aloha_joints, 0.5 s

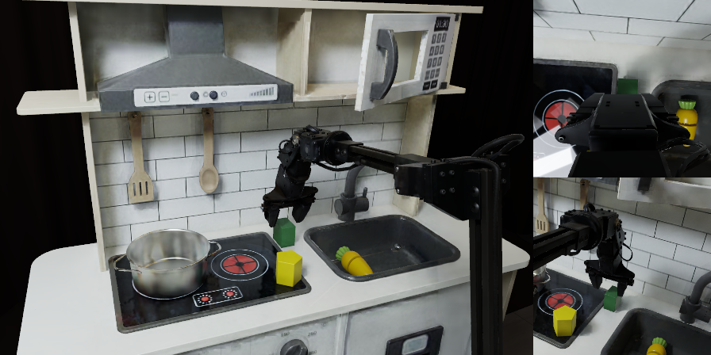R joints 2 16 -9 -3 62 2, 419 3 60, 35 0 -94, 0 -100 0, 46. Camera -183 337 398, 84 -41 -36, -43 -90 3
[0.031, 0.272, -0.149, -0.058, 1.087, 0.035, 0.87]

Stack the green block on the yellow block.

[0.020, 0.297, -0.135, -0.050, 1.039, 0.031, 0.88]
